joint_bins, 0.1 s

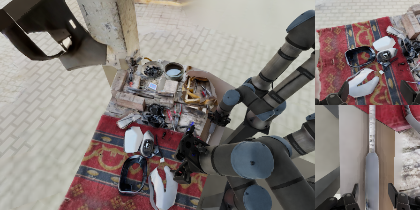R joints -31 -79 -152 -38 90 -32, 251 -117 66, 0 1 -100, 100 0 0, 56. L joints -45 -52 -110 -85 70 40, 373 333 483, 49 1 -87, 2 -100 0, 88. Camera 361 503 1122, 24 -46 -85, -89 -45 0

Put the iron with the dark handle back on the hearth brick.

128 128 128 128 128 128 162 128 128 128 128 128 128 255
